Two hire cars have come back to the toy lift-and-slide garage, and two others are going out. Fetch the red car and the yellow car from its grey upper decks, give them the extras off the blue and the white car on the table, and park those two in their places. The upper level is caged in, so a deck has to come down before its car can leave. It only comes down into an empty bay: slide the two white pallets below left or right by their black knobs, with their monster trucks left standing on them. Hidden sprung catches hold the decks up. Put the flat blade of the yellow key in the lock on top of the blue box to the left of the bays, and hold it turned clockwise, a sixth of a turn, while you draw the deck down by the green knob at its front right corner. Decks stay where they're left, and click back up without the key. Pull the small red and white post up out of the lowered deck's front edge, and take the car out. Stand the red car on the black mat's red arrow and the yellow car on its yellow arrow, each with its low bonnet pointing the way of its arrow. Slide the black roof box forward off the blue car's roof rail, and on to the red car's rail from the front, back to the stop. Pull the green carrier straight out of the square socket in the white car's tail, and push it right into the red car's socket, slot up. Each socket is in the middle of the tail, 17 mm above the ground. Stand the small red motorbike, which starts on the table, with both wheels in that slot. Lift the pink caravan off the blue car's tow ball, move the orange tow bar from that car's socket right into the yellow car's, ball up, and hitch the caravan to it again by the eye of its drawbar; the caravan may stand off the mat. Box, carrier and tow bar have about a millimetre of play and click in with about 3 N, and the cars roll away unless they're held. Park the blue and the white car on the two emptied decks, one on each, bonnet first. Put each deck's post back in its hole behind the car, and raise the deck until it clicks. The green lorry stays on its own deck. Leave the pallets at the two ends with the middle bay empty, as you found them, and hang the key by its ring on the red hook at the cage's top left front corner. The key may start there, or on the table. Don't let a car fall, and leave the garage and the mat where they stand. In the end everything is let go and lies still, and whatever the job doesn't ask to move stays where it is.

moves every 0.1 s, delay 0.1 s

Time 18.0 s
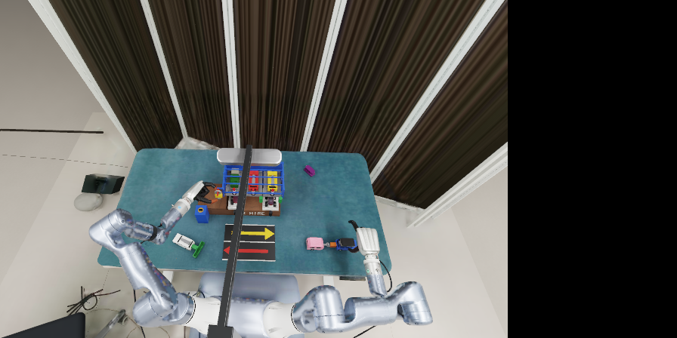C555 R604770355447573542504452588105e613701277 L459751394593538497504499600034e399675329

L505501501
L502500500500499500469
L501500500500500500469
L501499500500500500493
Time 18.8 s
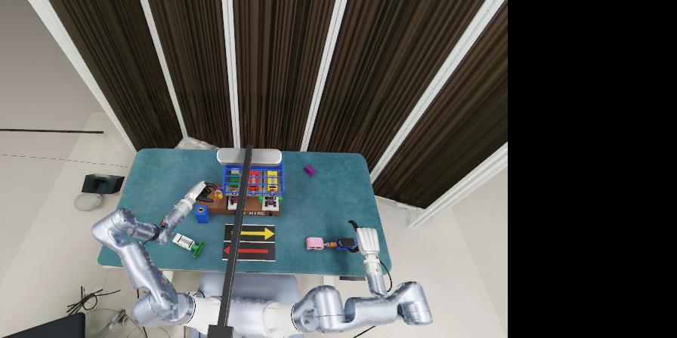C555 R604770355447573542504452588105e613701277 L461752394593538497503500600012e400676330

L501493493
L501494487
L499495487
L498496489
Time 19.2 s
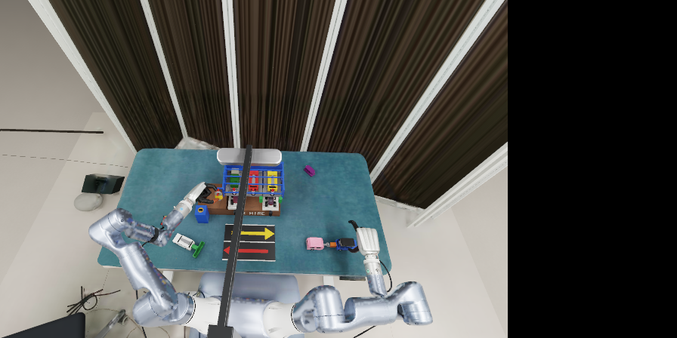C555 R604770355447573542504452588105e613701277 L461749391593538497504500600012e399674328

L498498489
L499499490
L498500492
L498499492
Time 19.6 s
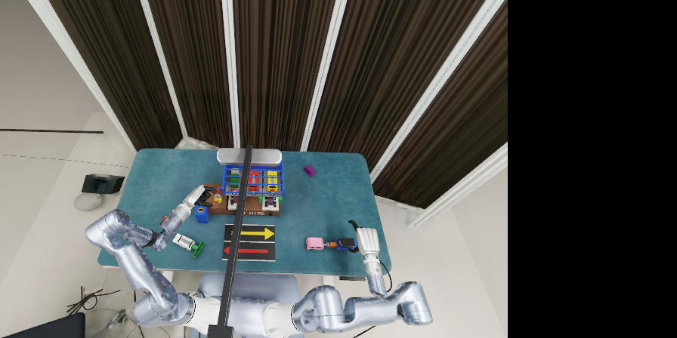C555 R604770355447573542504452588105e613701277 L461748387593538497504499600012e398672327

L498500492
L499500493
L499500494
L499500497
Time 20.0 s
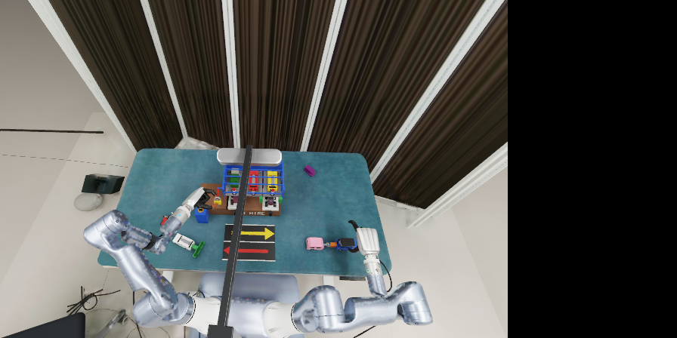C555 R604770355447573542504452588105e613701277 L461748384593538497503499600012e397672326

L498500499
hold
hold
hold
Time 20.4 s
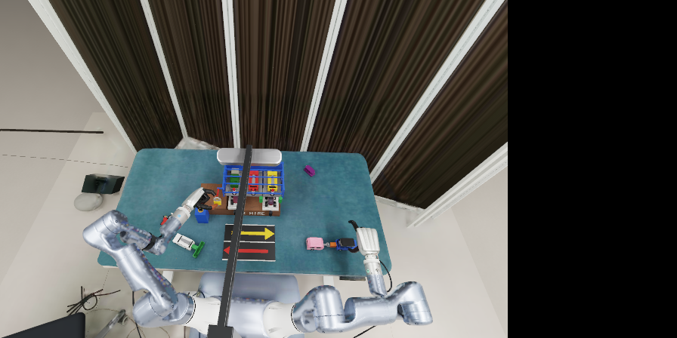C555 R604770355447573542504452588105e613701277 L461748384593538497503499600012e397672326

hold
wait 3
R487496503502497496500 L490511504
R474491505503494492500 L480521508
R466488507504492492500 L475526508500500500492
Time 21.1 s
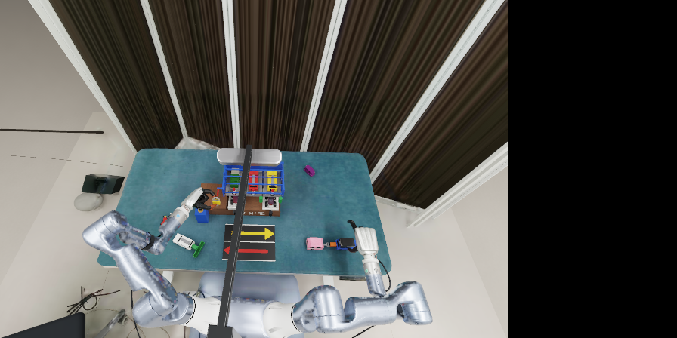C555 R601769356450576542499451587105e613701278 L458750385593537497503499600012e396674326

R468487507504492492500 L477525507
R468488507503492491500 L476526508501500499492
R468488507503493491500 L476526508
R468489506503493492460 L477526508
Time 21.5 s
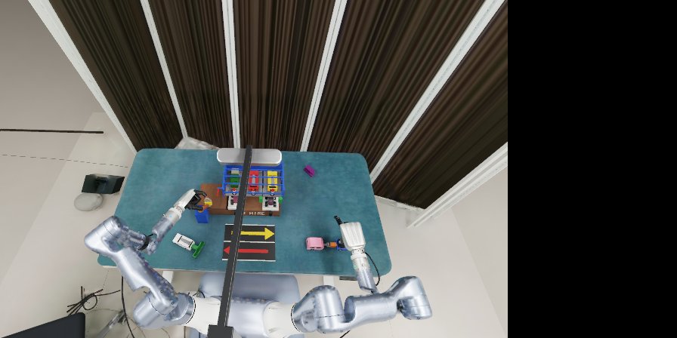C555 R589765359457581540483449584105e613699281 L448760389593536498503499600012e392684326

R467489507503492492460 L477525509
R468489507503492492460 L477525508500501500492
R467488508503491491475 L483526505
R466488508503491490493 L488527503501500500492
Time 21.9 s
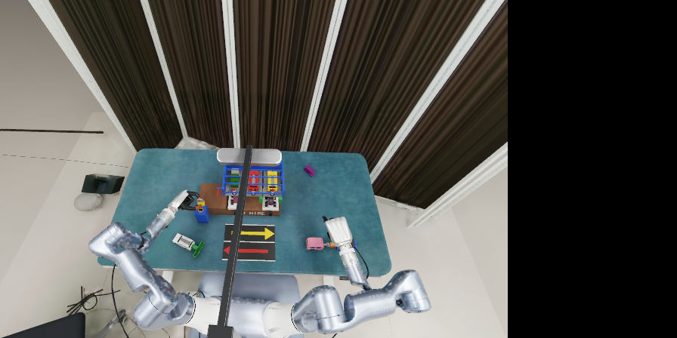C555 R576761362464584539467449579042e612698285 L438770393594535498503498600012e391694326

R468489507503492492500 L492524502
R468490507502492492500 L496513501
R467490508502491490500 L500503500
R469490508502492492500
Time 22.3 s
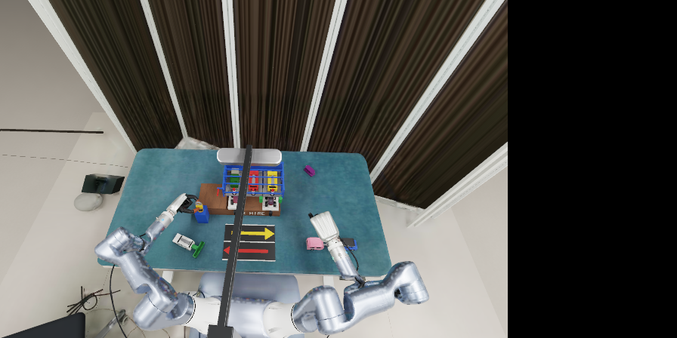C555 R563756366472588539451452572036e611695291 L435778394594535498503498600012e391703326

R469490508502492492500
R467490509503492491500
R469490508502492492500
R469491508501492492500
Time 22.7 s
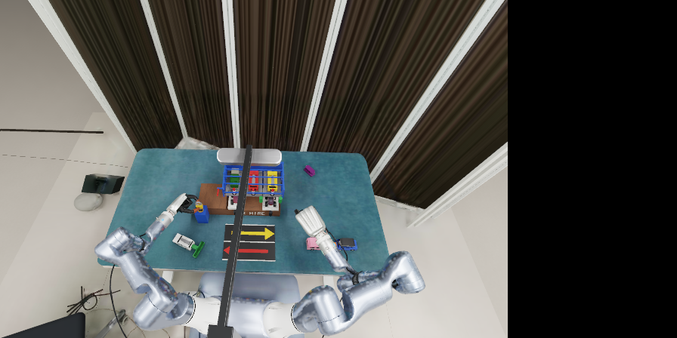C555 R551753369479590539437457565036e609692297 L435778394594535498503498600012e391703326

R468489509502491490500
R469490507502491491500
R469491508502492491500
R467491509502491490500
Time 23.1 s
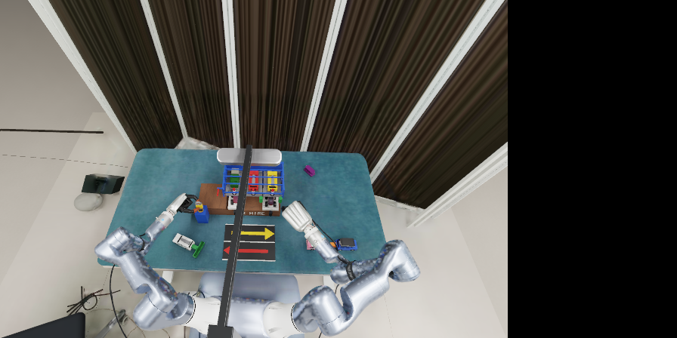C555 R539749373487591539425466556036e605687304 L435778394594535498503498600012e391703326

R469490508502491491500
R470491509502492491500
R468492510502492490500
R470492508502492491500
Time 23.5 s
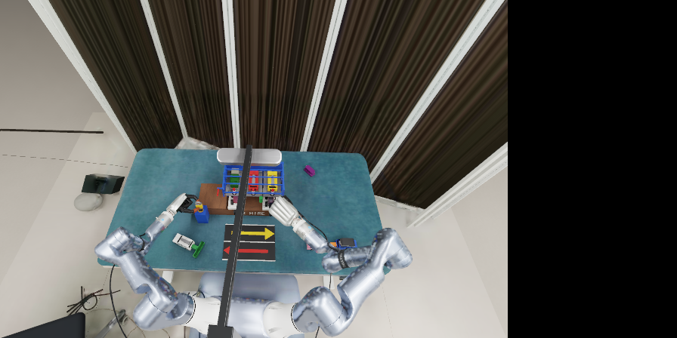C555 R527746378496591540415476546036e599682312 L435778394594535498503498600012e391703326

R471494509503492490500
R472497511503492489500
R473497510502493491500
R485498506501496495500
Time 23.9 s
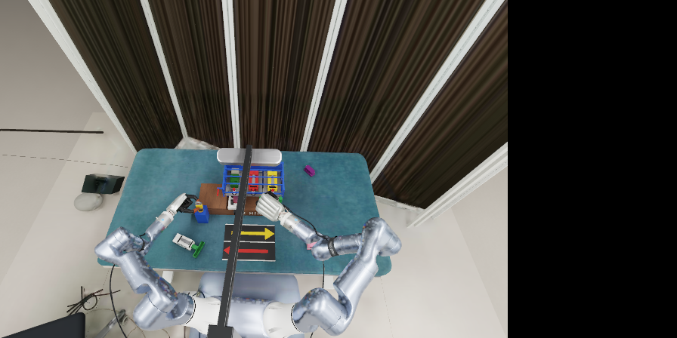C555 R515744382504590543407487535036e592677318 L435778394594535498503498600012e391703326

R490503506502498496500
R491508508502498495500
R490508507501498495500
R493507506501498496500
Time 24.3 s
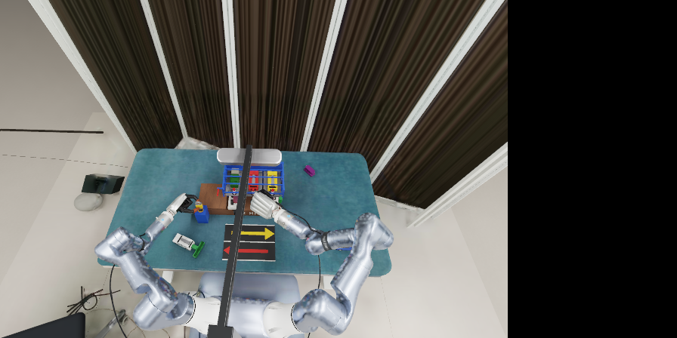C555 R511745385509589546405493532036e587676322 L435778394594535498503498600012e391703326

R493506504501498497500
R494505504501499497500
R495505504501499497500
R495505504500499497500
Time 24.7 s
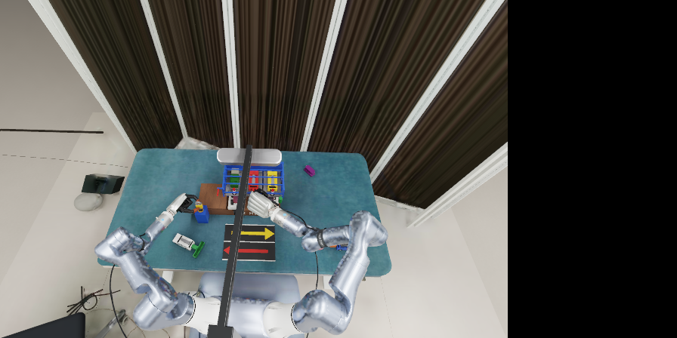C555 R509747387512587547405497530036e584676324 L435778394594535498503498600012e391703326

R495505504500499497500
R496503502
R499502500
hold
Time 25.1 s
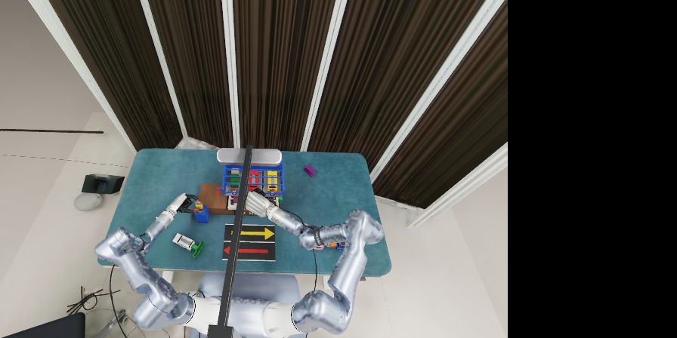C555 R507748388514587548404500529036e582677326 L435778394594535498503498600012e391703326

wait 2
L500501500
L500502500500499499492
L500504500
L499505500
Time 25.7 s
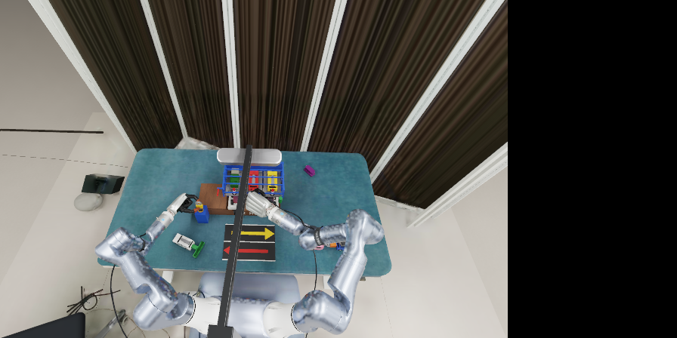C555 R507748388514587548404500529036e582677326 L436778394594534499502497600012e391703326

L499505499
L499505499
L499506499
L499506499
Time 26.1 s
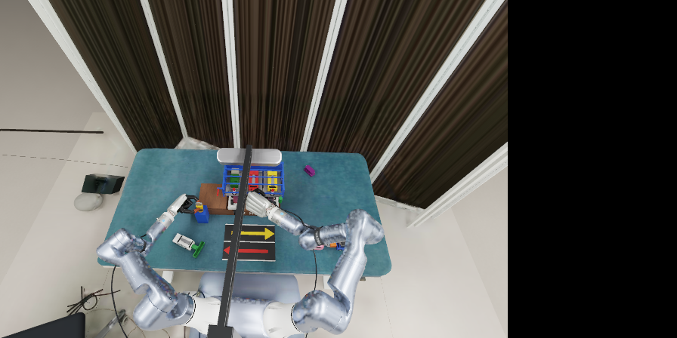C555 R507748388514587548404500529036e582677326 L435779394594534499502497600012e391705326

L500506499
L499507499
L499510499
L499512499
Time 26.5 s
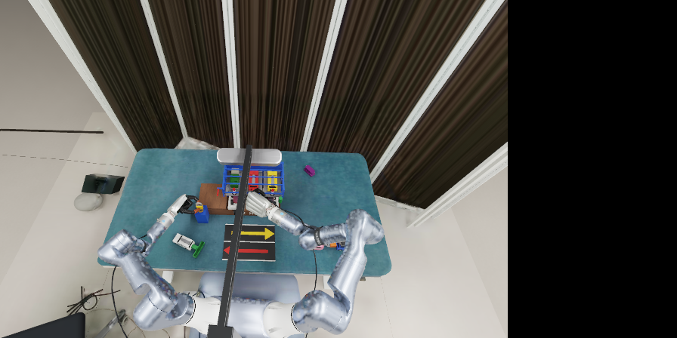C555 R507748388514587548404500529036e582677326 L435780394594533499502496600012e391707325

L499514499
L500515498
L500508498
L500503498
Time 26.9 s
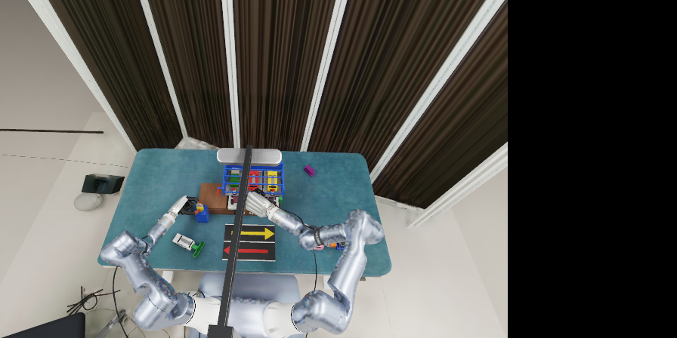C555 R507748388514587548404500529036e582677326 L435784395594534499502497600012e392710325

L500502498
L500502498
L500502498
L500502498
L500501498
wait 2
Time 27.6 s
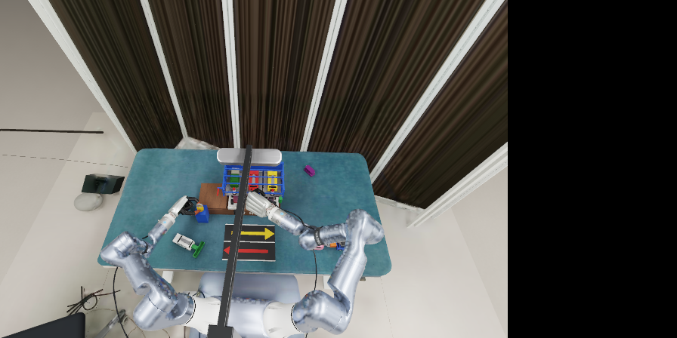C555 R507748388514587548404500529036e582677326 L435784395594534500502497600012e392710325

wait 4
L500501499499501500519
L500501499499501500519
L500502499500501501512
L499500502501499501505
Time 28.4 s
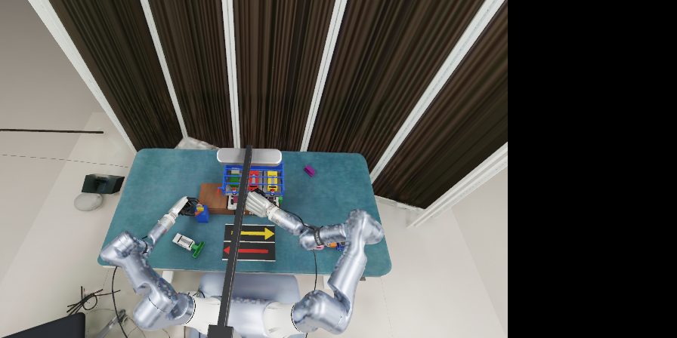C555 R507748388514587548404500529036e582677326 L435785394594534498503498600019e392710325

hold
hold
hold
L499499501500500508500
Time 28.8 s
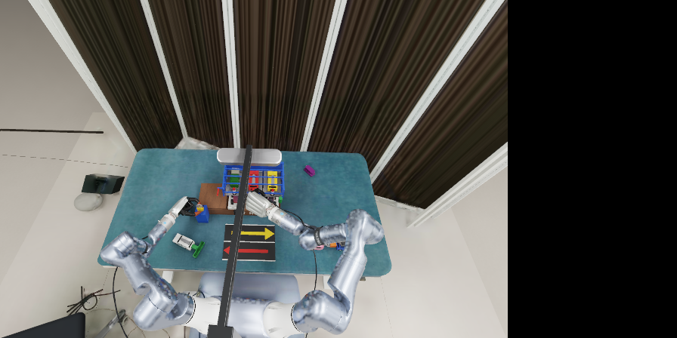C555 R507748388514587548404500529036e582677326 L435785394594534499502497600019e392709325

L499499501500500515500
L499499502499499517500
L499499502499499517500
L499498502498499517500
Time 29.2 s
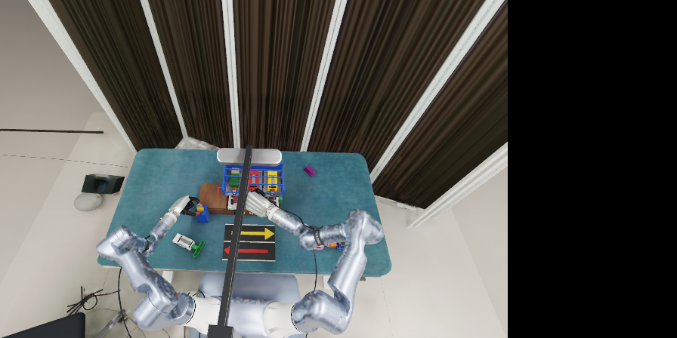C555 R507748388514587548404500529036e582677326 L436785394584554499503497600019e392701327

L500498502499499518500
L500498502499499517500
L500498502499499517500
L499497502500499517500
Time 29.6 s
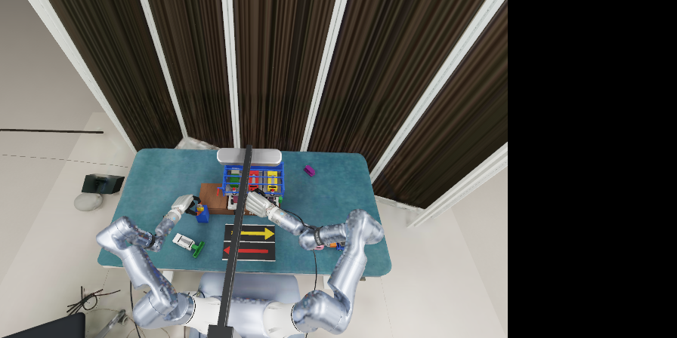C555 R507748388514587548404500529036e582677326 L436785394566575498504498600019e397691331

L500497502500498517500
L500497503500498517500
L501497503500499517500
L500498502500499517500
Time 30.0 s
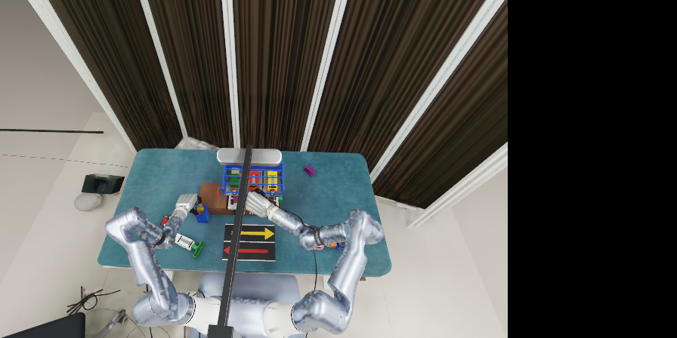C555 R507748388514587548404500529036e582677326 L435785394544590499504499600019e406684336

L501498502500499517500
L501498502500499518500
L502497502501499518500
L502498502501499517500
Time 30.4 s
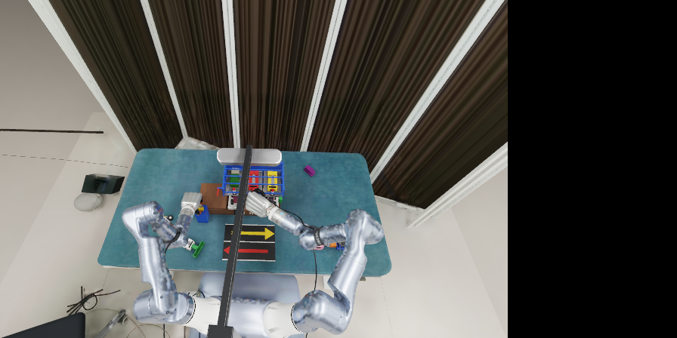C555 R507748388514587548404500529036e582677326 L435784394518598499504500600019e419681340

L501498502500500517500
L501499501500500510477
L503499501501500502477
L502500501500500500492
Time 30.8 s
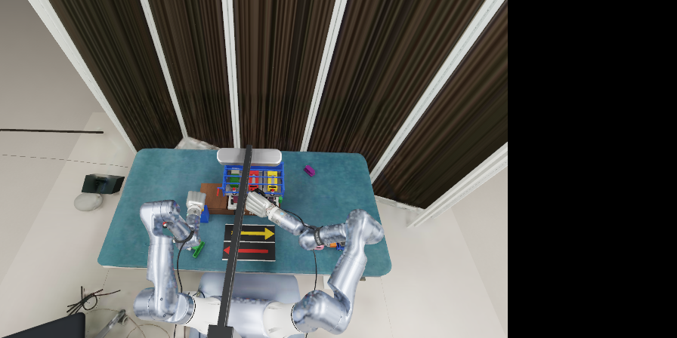C555 R507748388514587548404500529036e582677326 L435784394500600500503500600012e430681342

L502500501500500500492
L502500501500500500492
hold
hold
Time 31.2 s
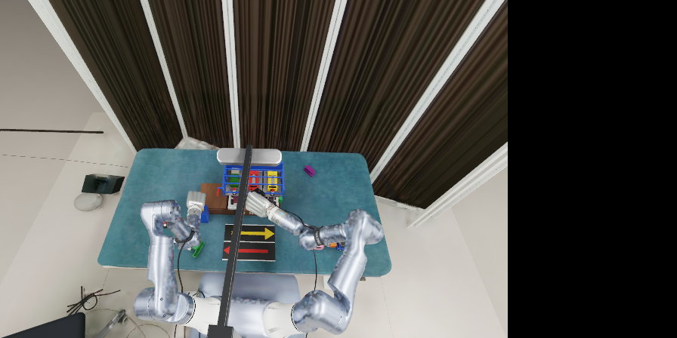C555 R507748388514587548404500529036e582677326 L435784394499600500503500600012e430681342

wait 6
L501499500500508500492
L502499500500516500492
L502500500500519499492
L502500500501519499492
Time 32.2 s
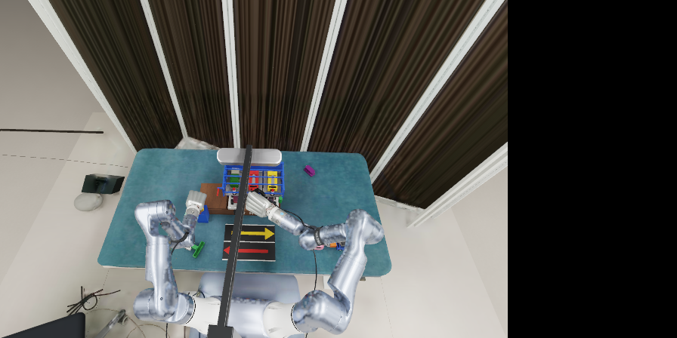C555 R507748388514587548404500529036e582677326 L435784394499600500516501599012e426681341

L502500500500520500492
L503499500500520500492
R501506503 L503499499500517500492
R501510506 L503500499500513500492
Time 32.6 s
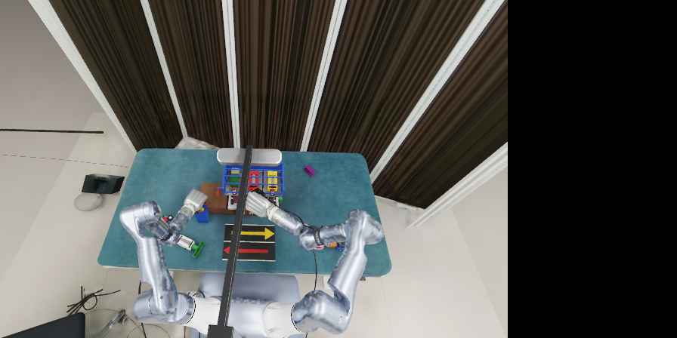C555 R507749388514587548404500529036e582677326 L435784394500600500541500591012e416680339

R502512505 L503499499500510500492
R502510504 L503499499501509500492
R501507502 L503499499501506500492
R501506502 L503500499500509499492
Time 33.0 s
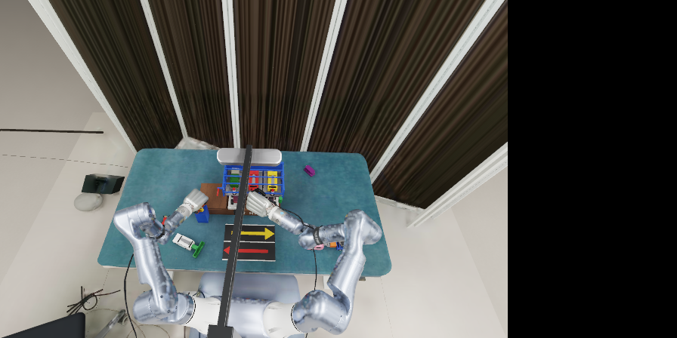C555 R508752390514587548404500529036e582680327 L435784394499600500553500585012e412680338

R501506503 L503499499500513499492
R502507503 L503500498500514501492
R501506502 L504500498500515500492
R501504501 L504499498500518500492
